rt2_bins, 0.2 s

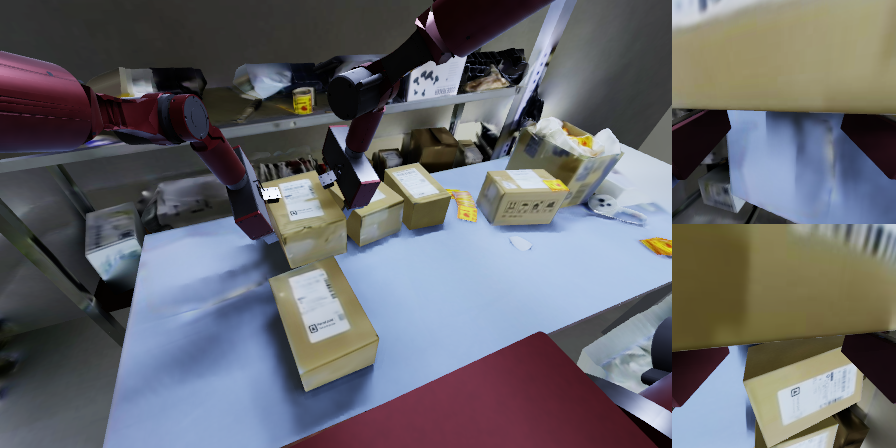R 596 -219 148, 29 15 -94, 95 3 30, 92. L 591 -55 143, 30 -25 -92, -95 -1 -30, 92. Base. Head -22 42. Camera 90 -22 556, 69 -27 -67, -37 -93 0

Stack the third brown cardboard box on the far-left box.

0 125 129 138 128 128 127 1 126 128 137 128 128 128 1 128 128 128 128 128
